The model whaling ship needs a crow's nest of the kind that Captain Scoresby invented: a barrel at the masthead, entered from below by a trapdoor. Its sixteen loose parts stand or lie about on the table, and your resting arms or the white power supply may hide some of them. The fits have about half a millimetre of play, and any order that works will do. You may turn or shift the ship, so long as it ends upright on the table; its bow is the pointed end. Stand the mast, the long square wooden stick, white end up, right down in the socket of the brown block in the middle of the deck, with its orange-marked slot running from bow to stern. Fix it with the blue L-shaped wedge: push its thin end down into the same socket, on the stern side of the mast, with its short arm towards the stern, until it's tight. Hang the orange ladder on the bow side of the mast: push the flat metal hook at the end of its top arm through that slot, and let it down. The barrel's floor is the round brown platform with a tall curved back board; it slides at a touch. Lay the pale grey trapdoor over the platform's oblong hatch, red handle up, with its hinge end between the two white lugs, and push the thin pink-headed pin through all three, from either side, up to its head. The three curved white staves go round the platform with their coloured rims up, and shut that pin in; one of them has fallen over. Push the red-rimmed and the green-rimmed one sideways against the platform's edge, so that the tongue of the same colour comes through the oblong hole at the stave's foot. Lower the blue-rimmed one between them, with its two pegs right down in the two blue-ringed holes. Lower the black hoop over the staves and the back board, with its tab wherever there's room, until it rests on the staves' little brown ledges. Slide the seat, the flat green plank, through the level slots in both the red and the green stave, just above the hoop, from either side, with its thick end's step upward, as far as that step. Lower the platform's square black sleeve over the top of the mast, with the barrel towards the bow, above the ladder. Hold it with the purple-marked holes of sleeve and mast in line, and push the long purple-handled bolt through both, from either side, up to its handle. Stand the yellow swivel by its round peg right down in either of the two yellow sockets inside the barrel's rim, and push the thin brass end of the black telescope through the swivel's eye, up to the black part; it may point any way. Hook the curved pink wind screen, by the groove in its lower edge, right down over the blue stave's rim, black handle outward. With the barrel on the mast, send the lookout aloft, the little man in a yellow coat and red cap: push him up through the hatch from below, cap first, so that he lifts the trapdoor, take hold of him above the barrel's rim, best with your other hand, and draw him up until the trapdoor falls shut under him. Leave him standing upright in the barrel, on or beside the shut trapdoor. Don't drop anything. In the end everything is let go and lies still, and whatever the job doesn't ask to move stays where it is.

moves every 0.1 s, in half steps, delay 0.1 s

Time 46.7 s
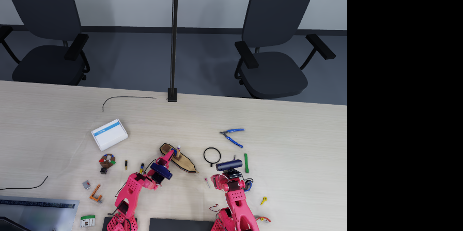C556 R544699315491588546598499520018 L504701345555497583504600501007

L502508498
L502506498
L500506500
L500506500
hold
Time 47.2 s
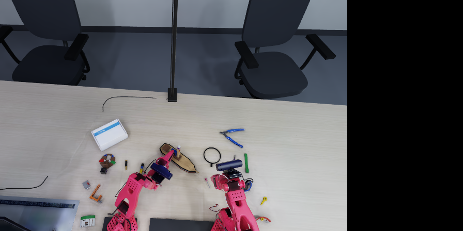C556 R544699315491588546598499520018 L504702345555498583504600500007

hold
hold
L500502500500500502514
L500502500
L498504498498500500500
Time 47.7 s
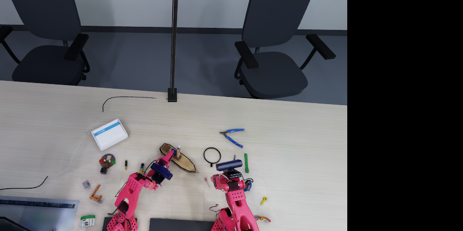C556 R544699315491588546598499520018 L504704344556502583501600497019

L498500500498500500491
L496506499496500503489
L496502501500500500493
L496510499496500503500
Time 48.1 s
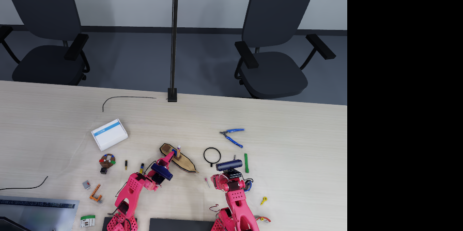C556 R544699315491588546598499520018 L504704344556502583500600497009

L495516497493500505500
L495516497493500505500
L493520495491500505500
L493526493489500508500
L493526493489500508500
L493528493489500508500
L491532491487500510500
L491532491487500510500
L491530491487500510500
L491530491487500510500
L491530491487500508500
L493530493487500508500
L491530491487500510500
L493526493489500508500
L493524495491500505500
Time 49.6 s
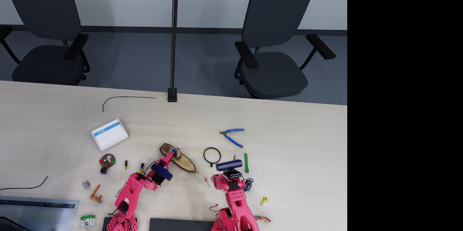C556 R544699315491588546598499520018 L504704344556503583500600496010

L493520495493500505500
L495518495493500505500
L497518494493500505505
L497518494493500505505
L495514497495500505500
L503482508507500495500
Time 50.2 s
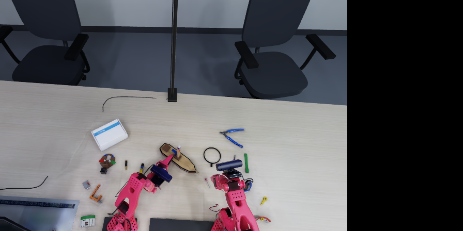C556 R544699315491588546598499520018 L503710342555513582494599488016

L505484507507500495500
L505484505507500495500
L503484506507500495500
L505484505507500495500
L507478507507500495500
L507472509509500495500
L506472511507500495500
L508470513509500495500
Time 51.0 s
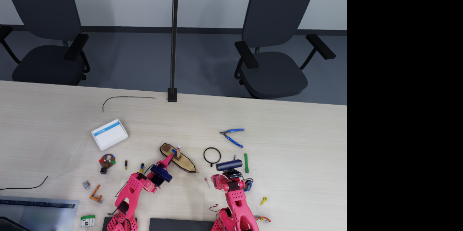C556 R544699315491588546598499520018 L503710342555515582493599486016

L510464513511500492500
L510458515513500490500
L507454519513498490500
L503456522513496490500
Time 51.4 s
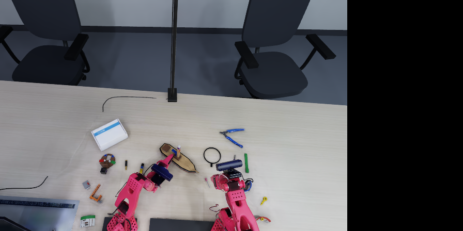C556 R544699315491588546598499520018 L503710342555518581491598484016

L507452519515498490500
L509452519515498490500
L503452510517498489500
L498452502516498487500
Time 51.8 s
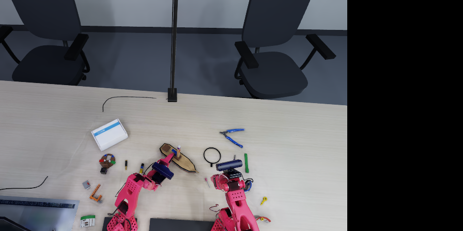C556 R544699315491588546598499520018 L504709343555520581490598483016

L489456496512496488500
L481458493510494486500
L455462521495480482500
L434466546483464480500
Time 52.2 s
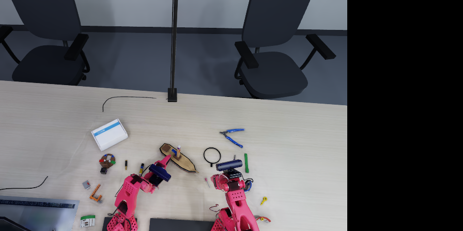C556 R544699315491588546598499520018 L497707342550523584493597478016

L411468552478454477500
L396466548476446473500
L383464532475440469500
L377462518477436467500
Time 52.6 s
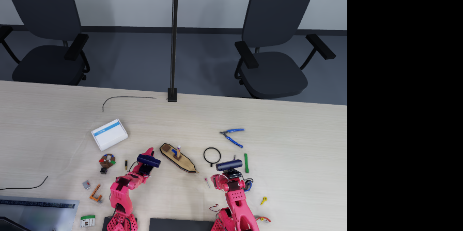C556 R544699315491588546598499520018 L475708349520544588520586452016

L376464498479432465500
L378462484485430466500
L389464464487428468500
L395466449489426467500
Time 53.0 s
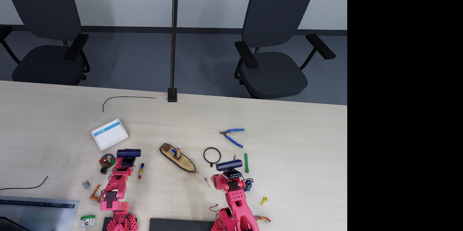C556 R544699315491588546598499520018 L449707342489567574564562454016

L409466435493424469500
L420468425496422470500
L437472416498422472500
L450472410498422474500
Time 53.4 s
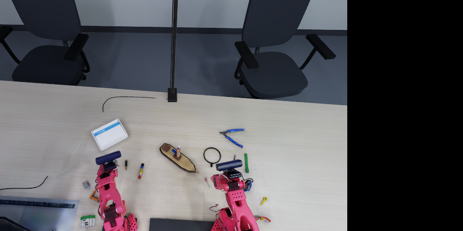C556 R544699315491588546598499520018 L432707320472585545595532498016

L468476410498422476500
L479478412501420478500
L484480421503420481500
L484482434504420483500
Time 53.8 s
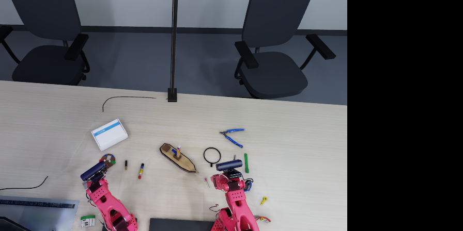C556 R544699315491588546598499520018 L430707301474594521588514545016

L480488444502418484500
L475492453502418486500
L466498459502420486500
L456502464501420490500
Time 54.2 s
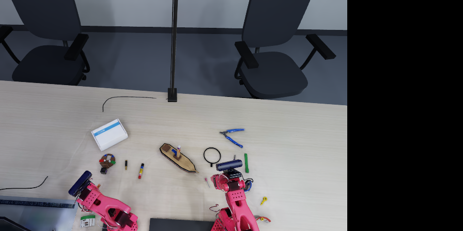C556 R544699315491588546598499520018 L429709288491600501549503587016

L461504469501432496500
L464504473502444502500
L467498483501460506500
L470494490501474510500
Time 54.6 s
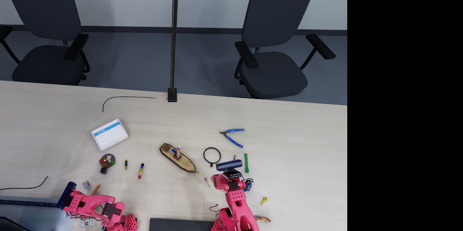C556 R544699315491588546598499520018 L427713282507600497511502599016

L473490496502486516500
L474486500503494520500
L472486502503496520500
L474486504503496520500
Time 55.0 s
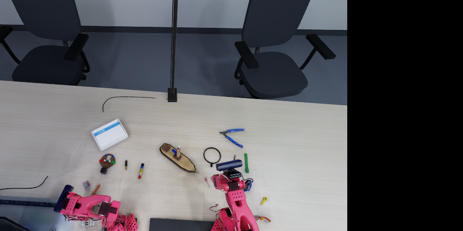C556 R544699315491588546598499520018 L427713281509600497506503600016

L474486504503496520500
L474486504503496520500
L482490503502498514500
L490494501501498508500
L494496501
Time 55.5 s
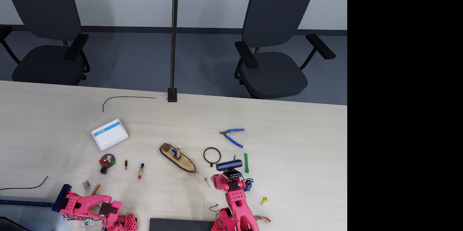C556 R544699315491588546598499520018 L424712281503600498505502600016

L496498501
hold
hold
hold
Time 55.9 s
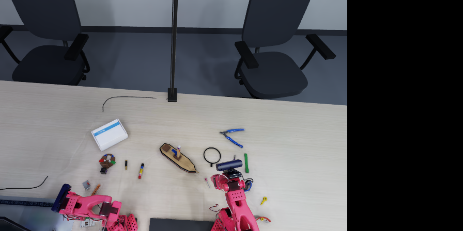C556 R544699315491588546598499520018 L424712281502600498504502600016

hold
L504500514500510500500
L508500525500520502500
L514506542500534500500
L520510552499542496500
L520508550499540496500
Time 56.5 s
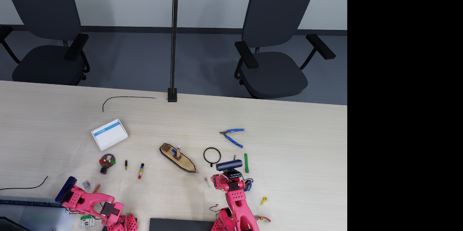C556 R544699315491588546598499520018 L425711291497600499528502596016

L515504546500536498500
L514512528497524496500
L510518513497512496500
L508526501497506496500
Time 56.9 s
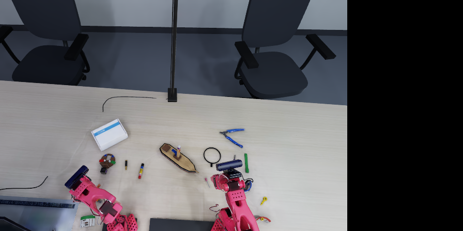C556 R544699315491588546598499520018 L426713296496600500541501591016

L507530495497502494500
L509526495497502494500
L509522495497502494500
L507516493497502494500
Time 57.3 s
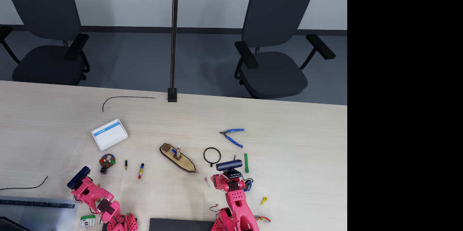C556 R544699315491588546598499520018 L426717296496600500541501591016

L507510493497504494500
L503504491497504496500
L503504491498502498500
L503504495
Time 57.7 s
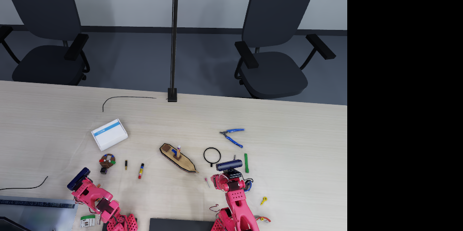C556 R544699315491588546598499520018 L426718295497600500540501591016

L505504495
L505504495
L508504497497504496500
L508504497497504496500
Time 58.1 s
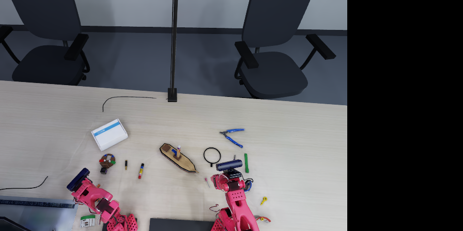C556 R544699315491588546598499520018 L426718295497600500541502591016

L504502497
hold
hold
L502502500500502498485
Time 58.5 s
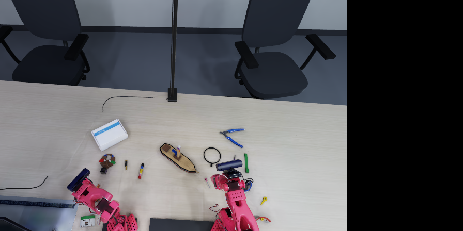C556 R544699315491588546598499520018 L426718295498600499541502591016

L502500500500500498485
L500500500500500500494
hold
hold
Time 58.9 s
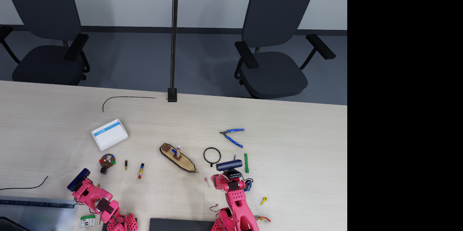C556 R544699315491588546598499520018 L426718295497600499542502591005

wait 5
L500490500
L498480500
L502468498
L506458497
L519460493503506504496
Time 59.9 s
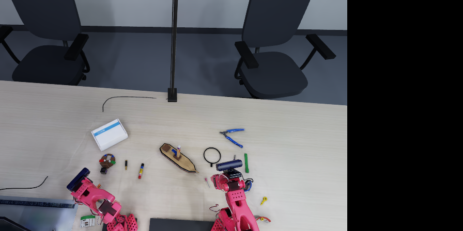C556 R544699315491588546598499520018 L428713294500600498542502591005

L531464491503512504496
L521478507506528511496
L509490523511542517496
L501500546513556520496
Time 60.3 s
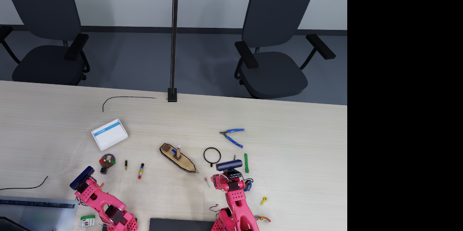C556 R544699315491588546598499520018 L432708296490599505562502578005

L496506565514568524496
L501504575516574526496
L506504582516576528496
L519502584521578529496
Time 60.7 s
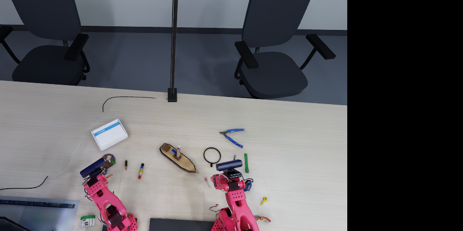C556 R544699315491588546598499520018 L431708311479594525591510540005

L531500584521576529496
L544496580523576529496
L554492579525576531496
L565488571525574531496
